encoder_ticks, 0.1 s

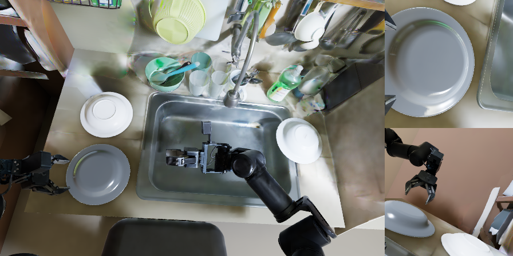R joints -24 -36 45 -94 -86 46 38, 345 30 99, -8 100 1, 45 5 -89, 107. L joints 40 43 29 -132 -4 26 -81, 263 330 58, 15 -55 -82, -96 -27 0, 81. Camera 150 3 847, 38 -8 -92, 7 -99 12
1777,1644,2555,981,1071,2570,2484,107,2504,2538,2379,551,2003,2338,1132,81

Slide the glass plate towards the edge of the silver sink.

1732,1623,2641,1033,970,2578,2443,107,2504,2538,2379,551,2003,2338,1132,79
